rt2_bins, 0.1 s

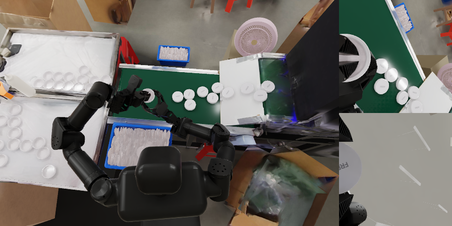R 488 70 295, 51 61 61, -77 64 0, 80. L 479 60 310, 48 -47 -74, -70 -72 1, 9. Camera 0 -44 1245, 36 -1 -93, -7 -100 -2

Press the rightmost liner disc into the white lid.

0 128 128 128 128 128 128 119 129 128 127 129 128 128 231
